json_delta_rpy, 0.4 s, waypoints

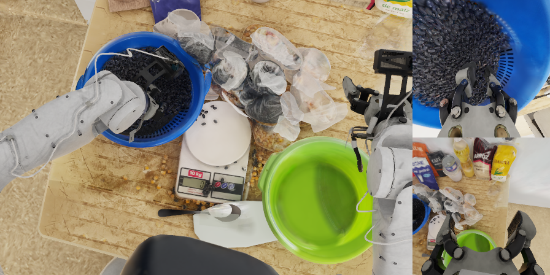R 552 -238 304, 79 13 -60, 16 -99 0, 120. L 465 185 60, 29 -17 -94, -50 -87 1, 18. Camera 185 -7 1277, 19 5 -98, 25 -97 0

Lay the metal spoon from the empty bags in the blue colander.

{"left": {"position": {"x": -76.9, "y": -25.3, "z": 75.3}, "rotation": {"roll": 0.2, "pitch": 0.1, "yaw": -16.3}, "grip": 0.16}}
